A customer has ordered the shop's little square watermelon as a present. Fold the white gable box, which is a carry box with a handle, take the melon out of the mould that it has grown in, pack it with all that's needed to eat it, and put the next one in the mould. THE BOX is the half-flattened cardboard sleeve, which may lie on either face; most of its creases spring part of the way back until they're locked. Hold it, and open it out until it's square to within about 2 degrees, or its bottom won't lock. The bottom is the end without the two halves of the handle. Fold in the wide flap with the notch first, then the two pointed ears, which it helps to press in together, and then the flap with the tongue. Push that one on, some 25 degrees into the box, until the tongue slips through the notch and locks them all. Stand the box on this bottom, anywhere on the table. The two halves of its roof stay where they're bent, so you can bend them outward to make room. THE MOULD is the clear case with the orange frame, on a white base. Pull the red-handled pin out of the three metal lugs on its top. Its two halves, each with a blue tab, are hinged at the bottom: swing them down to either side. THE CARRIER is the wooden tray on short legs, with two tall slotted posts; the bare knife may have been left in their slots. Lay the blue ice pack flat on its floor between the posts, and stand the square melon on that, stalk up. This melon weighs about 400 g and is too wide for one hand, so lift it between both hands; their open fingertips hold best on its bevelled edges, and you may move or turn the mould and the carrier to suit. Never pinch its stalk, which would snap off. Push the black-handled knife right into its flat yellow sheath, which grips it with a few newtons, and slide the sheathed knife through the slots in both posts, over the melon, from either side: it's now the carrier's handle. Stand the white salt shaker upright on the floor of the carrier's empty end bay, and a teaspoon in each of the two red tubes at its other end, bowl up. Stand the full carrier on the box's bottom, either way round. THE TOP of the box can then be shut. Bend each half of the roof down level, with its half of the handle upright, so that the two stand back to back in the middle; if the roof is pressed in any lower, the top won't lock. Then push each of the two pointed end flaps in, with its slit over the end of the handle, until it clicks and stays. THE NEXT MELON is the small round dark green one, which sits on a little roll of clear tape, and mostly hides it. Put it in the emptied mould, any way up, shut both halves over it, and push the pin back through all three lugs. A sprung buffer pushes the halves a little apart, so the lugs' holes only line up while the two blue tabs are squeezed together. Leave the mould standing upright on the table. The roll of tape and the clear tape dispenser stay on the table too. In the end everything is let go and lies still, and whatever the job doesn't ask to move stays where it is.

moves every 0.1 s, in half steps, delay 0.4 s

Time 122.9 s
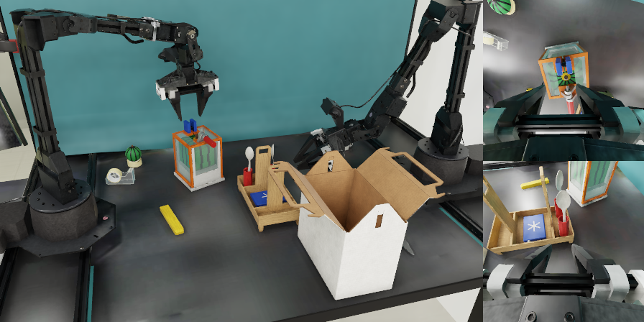C529 R535635491412547489491506599032 L464611506498600505589500546048

L496486515500486500500
L495486509501492498500
L495484505
L495484503
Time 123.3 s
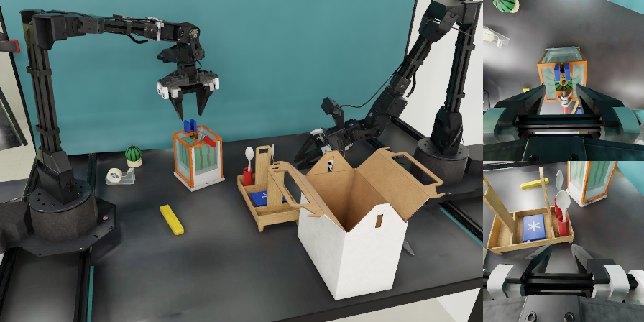C529 R535635491412547489491506599032 L464612508496600502584502553048

L497484503
L495484503
L497484503
L498486501
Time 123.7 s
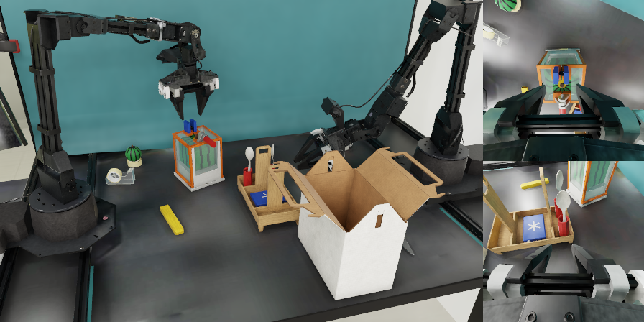C529 R535635491412547489491506599032 L464612509496600501583503556048

L498492499
L498496499
hold
hold
hold
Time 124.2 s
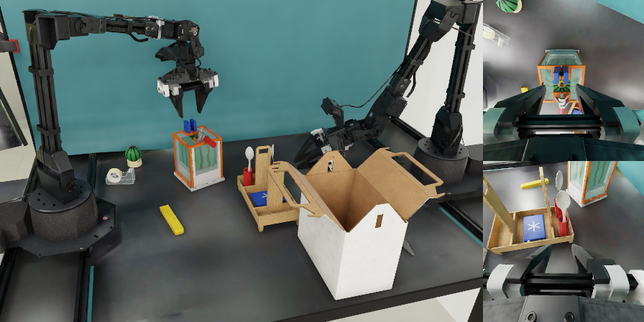C529 R535635491412547489491506599032 L464611510497600502583502556048

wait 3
R494480513504506493500 L500516500
R490464528507510483500 L502532501
R483442539509516476500 L499544498
R481436547506518471500 L497554497
R485452531504514478500 L495546496496500505500
R484452533501514475500 L495542496495500505500
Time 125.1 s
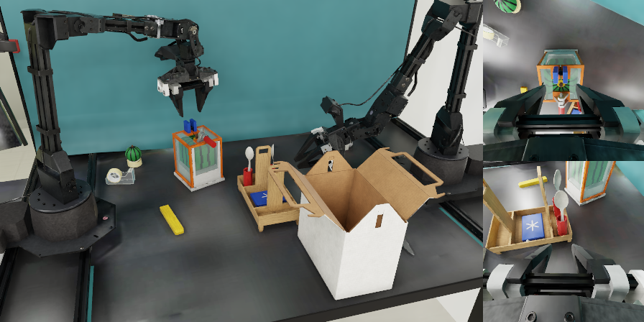C529 R535634492414550491493505600032 L464611510498600503583500556048

R481446536496516470500 L493546494494500507500
R480436542495518465500 L493538494495500505500
R481436545496516463500 L493526494
R483442537495512467500 L495518496
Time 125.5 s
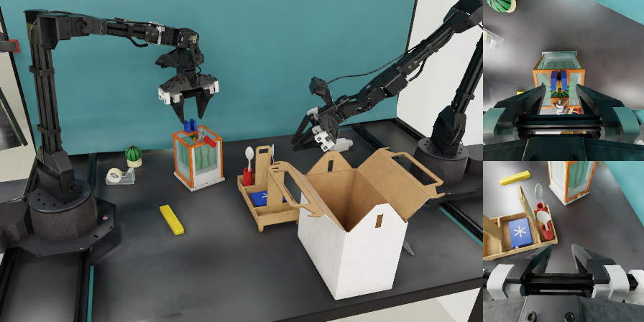C529 R532625499424565502503500600032 L464617510498600503582500557048

R485450531494512471500 L495518495
R489470518495506482500 L495516495497500503460
R492484506498502491500 L497510497499500502460
R493494502 L497508497499500502466
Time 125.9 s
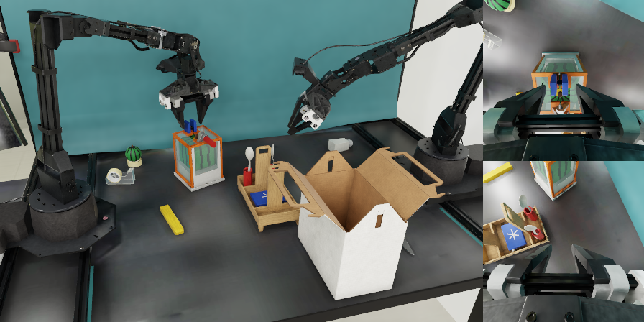C529 R530615507440580507514502599032 L464619510497600503582501557048

R492494500 L499506498499500502475
R492494500 L499506498499500502474
R492494500 L499506498499500502474
R494496500 L505494497499496502490
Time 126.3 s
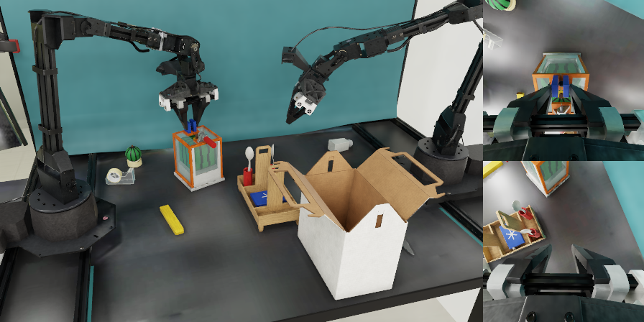C529 R530613509447585507517503598032 L464621510497600502582502557026

L513482499499490502490
L529484502500478500490
L546484507501470498490
L558484508503468497490
